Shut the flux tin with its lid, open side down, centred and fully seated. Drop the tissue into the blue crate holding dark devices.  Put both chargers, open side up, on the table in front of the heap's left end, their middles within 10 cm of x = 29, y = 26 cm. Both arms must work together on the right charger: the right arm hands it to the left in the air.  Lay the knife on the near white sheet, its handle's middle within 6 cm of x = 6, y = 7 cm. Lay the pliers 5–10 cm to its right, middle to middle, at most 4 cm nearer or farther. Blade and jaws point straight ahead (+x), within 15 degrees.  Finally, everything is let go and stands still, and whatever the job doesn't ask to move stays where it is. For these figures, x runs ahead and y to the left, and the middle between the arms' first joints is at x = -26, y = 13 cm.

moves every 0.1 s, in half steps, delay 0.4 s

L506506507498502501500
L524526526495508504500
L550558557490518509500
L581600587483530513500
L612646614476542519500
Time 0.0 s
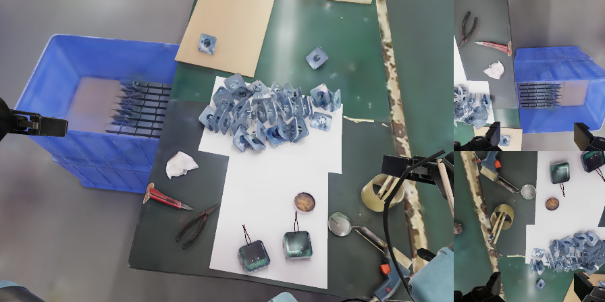C563 R579619303507587550401500514087 L420620324506588548401499515088

L634694628469552521500
L610662602476542517500
L620696599472548518500
L625730589470552519500
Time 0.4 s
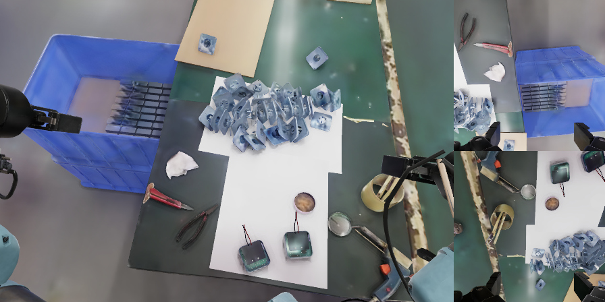C563 R579619303507587550401500514087 L424624328506589545402497520088

L600690567475542515500
L608726558471548517500
L606750544469552515500
L584702530474542512500
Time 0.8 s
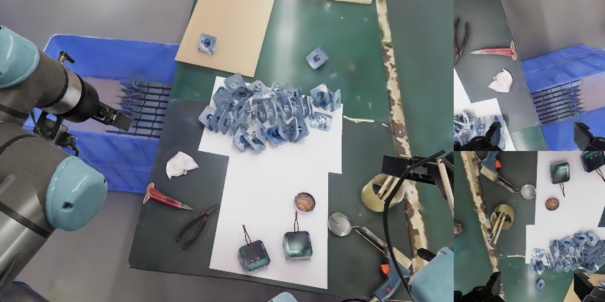C563 R579619303507587550401500514087 L440647344506595532409492541088

L582724516472546512500
L573728502472546512500
L566730491472546510500
L556710484476540509500
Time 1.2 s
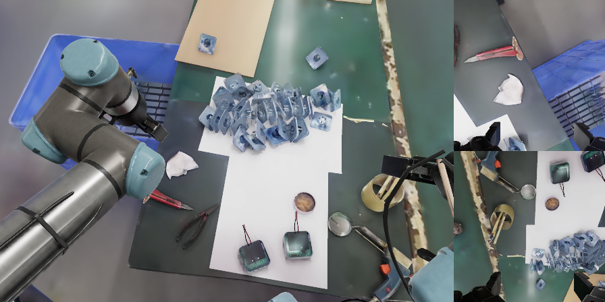C563 R579619303507587550401500514087 L453674352505598519420492559088

L541666482481532506500
L525610485487520504500
L516566489492512502500
L509534493496506501500
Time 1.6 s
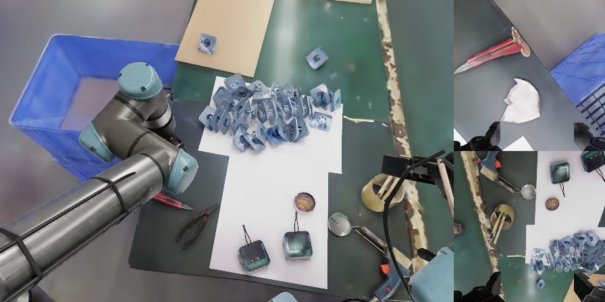C563 R579619303507587550401500514087 L462701353502600507433496574088

L505516496
L502508499
L502504499
hold
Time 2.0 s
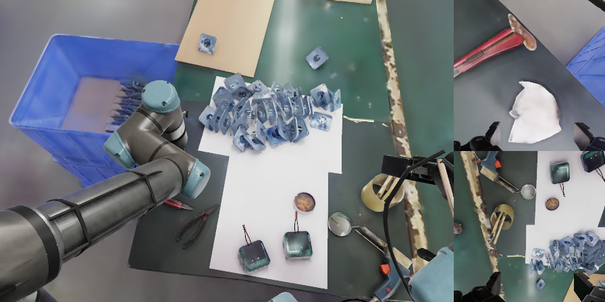C563 R579619303507587550401500514087 L466716351501600501440500580088

hold
hold
hold
hold
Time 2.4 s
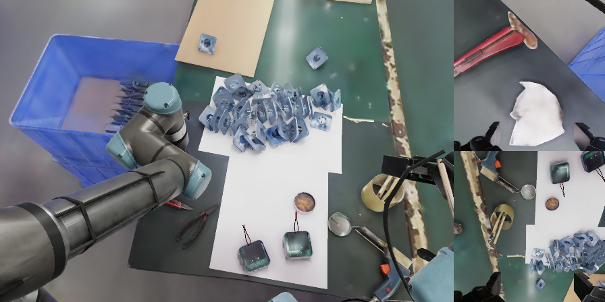C563 R579619303507587550401500514087 L466718351500600500441500581088

L498506499
L495512497
L495516497
L493520498
L493520498
L493518498
L493516498
L493516498
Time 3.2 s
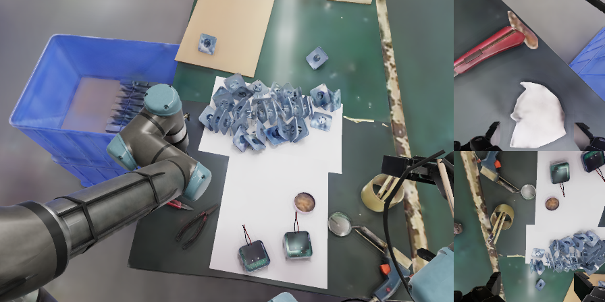C563 R579619303507587550401500514087 L466719351500600500441500581088

L493514498
L494514500
L494512500
L496512499
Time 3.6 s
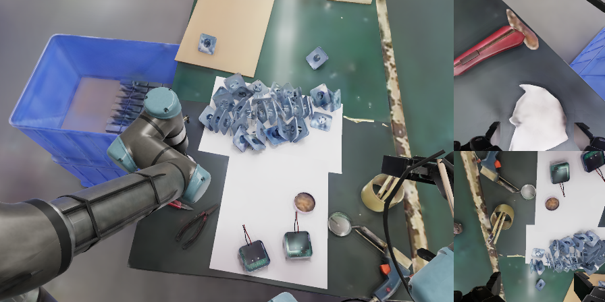C563 R579619303507587550401500514087 L466721350500600500441500581088

L496510499
L496510499
L496508499
L496508499
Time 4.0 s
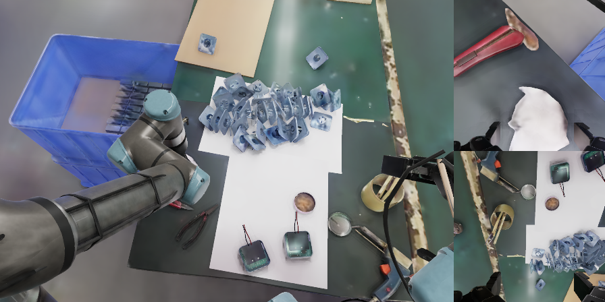C563 R579619303507587550401500514087 L465723350500600500441500581088

L496508499
L496508499
L496508499
L496508499
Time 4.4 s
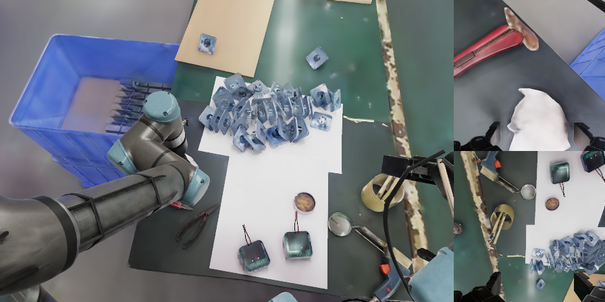C563 R579619303507587550401500514087 L465724350500600500441500581088

L496508499
L496508499
L496506499
L496504501
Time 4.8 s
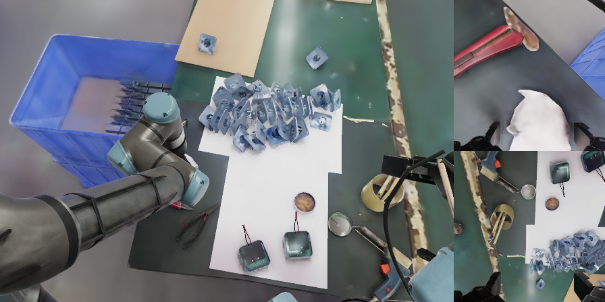C563 R579619303507587550401500514087 L465725350500600500441500581088

L496504501
hold
hold
hold
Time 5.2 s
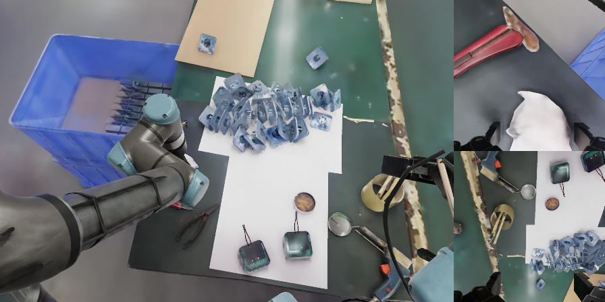C563 R579619303507587550401500514087 L464726350500600500441500581088

hold
L500498500500500500488
L500498500500500500488
L502498499500500500488
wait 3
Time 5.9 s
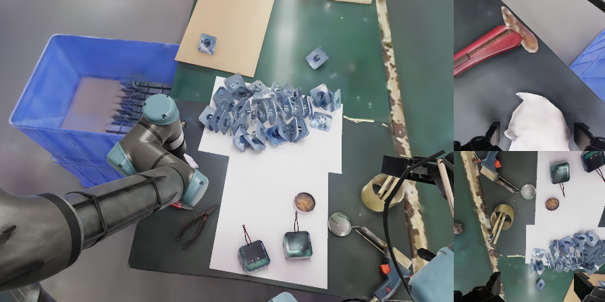C563 R579619303507587550401500514087 L464726350500600500441500581088

L496472509500496500500
L491446519500494500500
L471420552500480500500
L451404583500468500500
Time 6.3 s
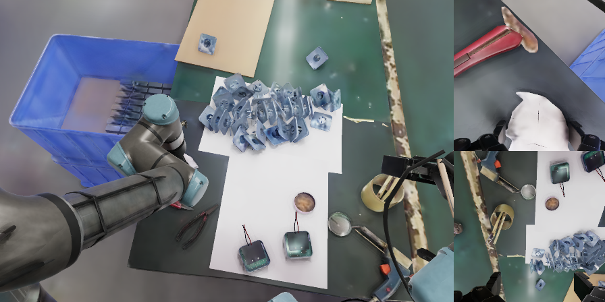C563 R579619303507587550401500514087 L464726350500600500441500581076

L435396608500456500500
L424392626500448500500
L437416601500458500500
L435416606500456500500
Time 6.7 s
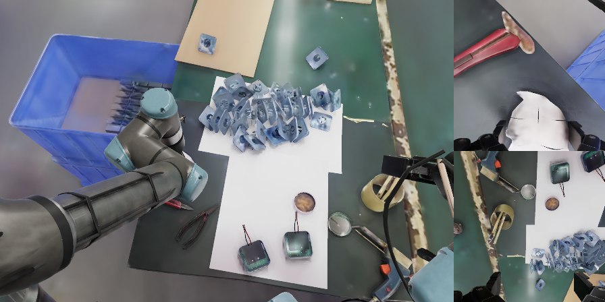C563 R579619303507587550401500514087 L463723351500600500440500580076

L432416611500454500500
L425408623500450500500
L420400633500446500500
L436422604500458500500
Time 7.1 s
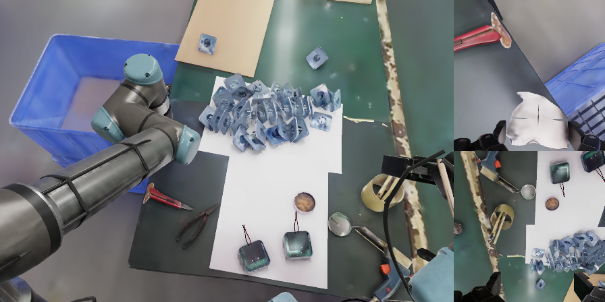C563 R579619303507587550401500514087 L456710364500600500426500568076

L433420607500456500500
L432416611500456500500
L425408623500450500500
L420400633500446500500
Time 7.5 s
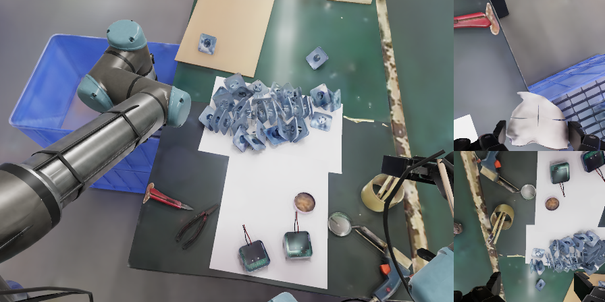C563 R579619303507587550401500514087 L447698379500600500413500550076

L436422604500458500500
L433420607500456500500
L430418612500454500500
L429416614500454500500
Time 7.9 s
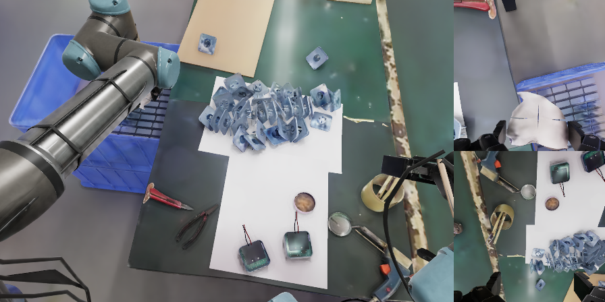C563 R579619303507587550401500514087 L440689391500600500407500536076

L429416616500454500500
L446438586500464500500
L462460557500476500500
L478480531500486500500
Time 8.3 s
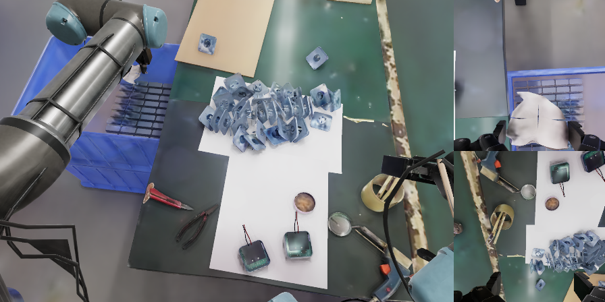C563 R579619303507587550401500514087 L431677406500600500401500514076

L488492516500494500500
L494498508
L495500505
L497502503
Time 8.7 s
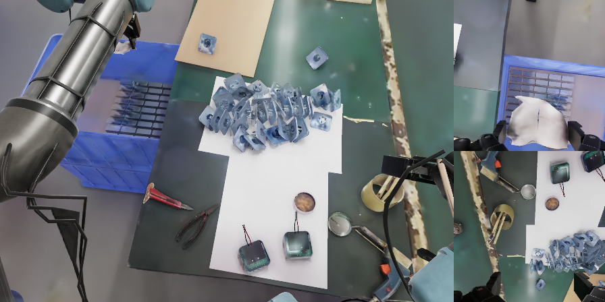C563 R579619303507587550401500514087 L424669417500600500400500499076

hold
hold
hold
L502498499500500500512
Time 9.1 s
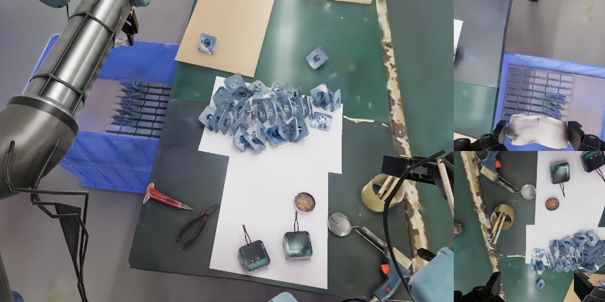C563 R579619303507587550401500514087 L423668419500600500400500497076

L502496499500500500512
L502496499500500500512
L502496499500500500512
L502496499500500500505
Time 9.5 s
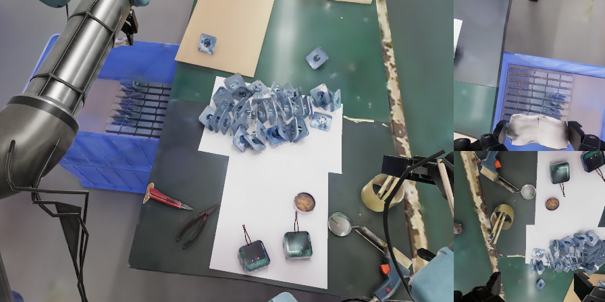C563 R579619303507587550401500514087 L423668419500600500400500496076

hold
hold
hold
hold
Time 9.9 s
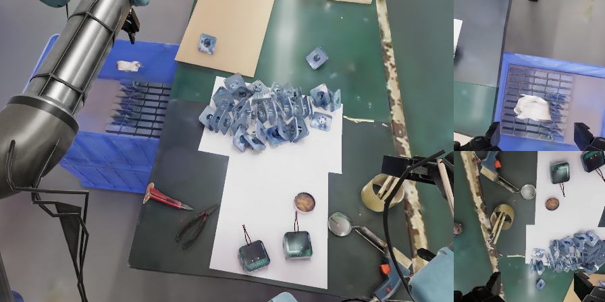C563 R579619303507587550401500514087 L423668419500600500400500496088

hold
hold
hold
R497510503498498501500
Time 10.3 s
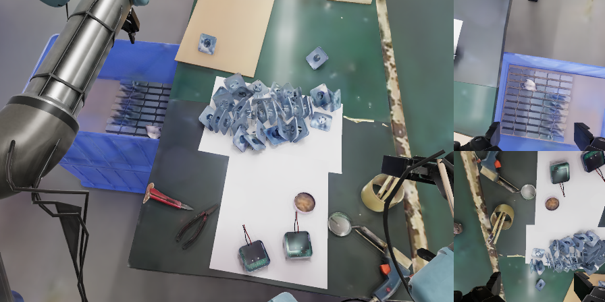C563 R579619303507587550401500514087 L423668419500600500400500496088

R487540514495494504500
R473584529489488505500
R448640544479482508500
R417696553472474510500
R381746551465468510500
R396704538471474506500
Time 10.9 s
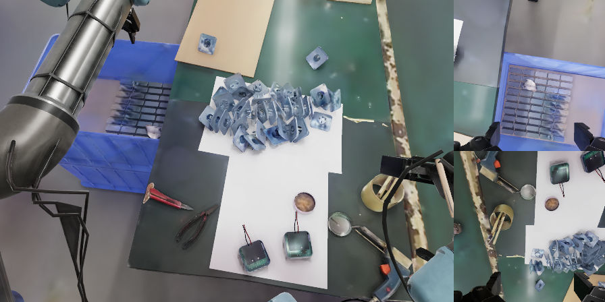C563 R578620304506587549401500513087 L423668419500600500400500496088

R369732521468470505500
R340752494463466500500
R368704488471472500500
R345728459465466495500
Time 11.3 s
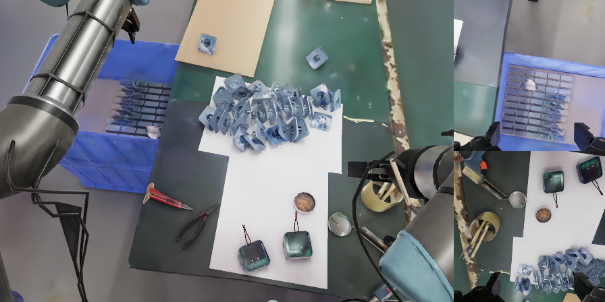C563 R572637309499591542400497505087 L423667419500600500400500496088

R385666460476476496500
R366688432473470491500
R355700402470468490500
R384662415476474490500
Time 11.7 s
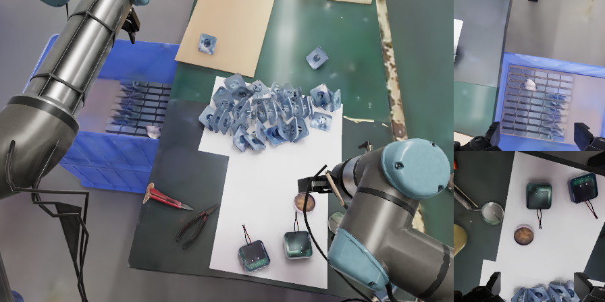C563 R553668311493596527401495491087 L423667419500600500400500496088

R384666392476472488500
R397652382477472486500
R411638380479474485500
R433608396484478488500
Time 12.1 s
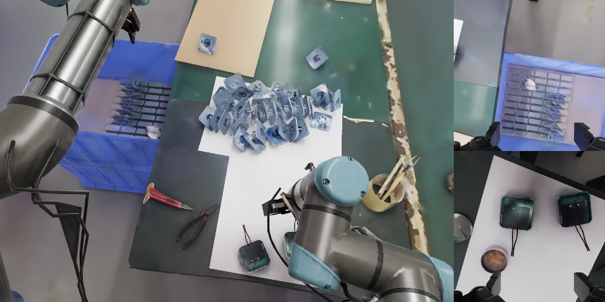C563 R539688306493598516402496481087 L423667419500600500400500496088

R456572425489486491500
R477542455494492493500
R488522474497496497500
R494510487
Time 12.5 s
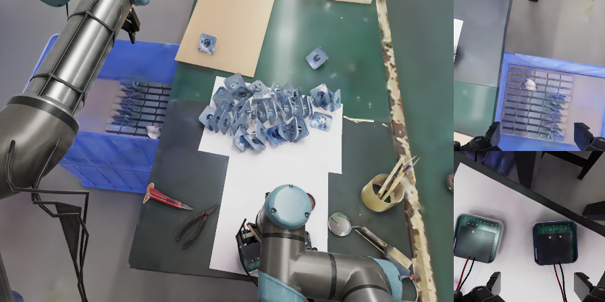C563 R524710291497600504405498469087 L423667419500600500400500496088

R498506494
R499502496
hold
hold
